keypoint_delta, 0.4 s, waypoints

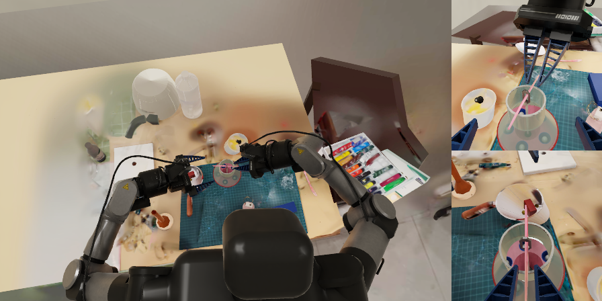R 33 1054 391, -77 64 3, 4 -1 100, 15. L -76 1017 361, 88 30 36, 38 2 -93, 88. Camera 1217, -1 92 39, 100 1 0

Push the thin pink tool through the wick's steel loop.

R519460500501499495501499504 L500500500501501496498500504
